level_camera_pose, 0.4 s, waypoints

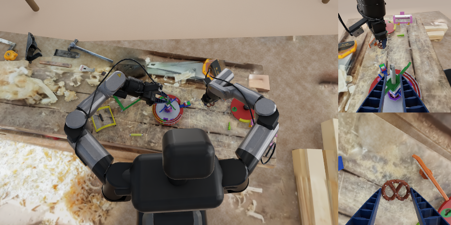R 253 1222 448, 0 100 0, 93 0 37, 53. L -7 1071 413, 86 50 -11, -12 0 -99, 24. Camera 1271, 1 95 30, 100 -1 0
R563806362500600500593500537053 L498768353586550489488500401024

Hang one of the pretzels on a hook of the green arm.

R563806362500600500593500537012 L490763354586550489488499401024
